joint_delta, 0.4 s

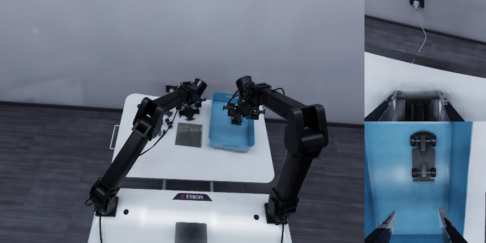R joints 16 108 78 -43 5 21, 399 -210 117, 25 -2 -97, -11 -99 -1, 56. L joints -33 157 131 -39 -22 -38, 536 26 13, 49 9 -87, 18 -98 0, 49. Camera -169 36 938, 54 1 -84, 4 -100 1

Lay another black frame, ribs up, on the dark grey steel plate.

R512462477481509520500 L493440440499505506488
